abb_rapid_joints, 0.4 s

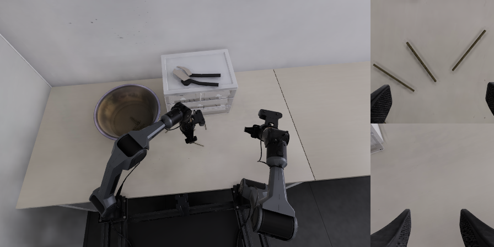R joints -12 55 -41 0 49 0, 221 -376 196, 48 -19 -86, -33 -94 2, 50. L joints -52 129 -105 -5 65 31, 304 -69 68, 1 -12 -99, -98 -21 1, 95. Camera -115 -32 988, 46 -2 -89, -9 -100 -2
T_ROB_R: MoveAbsJ [-11.7,54.8,-40.7,-0.1,49.5,-0.2], vmax, fine, tool0;
T_ROB_R: g_MoveTo 49.6;
T_ROB_L: MoveAbsJ [-51.8,128.7,-105.3,-4.8,65.1,31.3], vmax, fine, tool0;
T_ROB_L: g_MoveTo 94.8;

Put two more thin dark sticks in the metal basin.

T_ROB_R: g_MoveTo 50.3;
T_ROB_L: MoveAbsJ [-53.9,134.2,-109.5,-3.7,65.2,26.2], vmax, fine, tool0;
T_ROB_L: g_MoveTo 95.4;
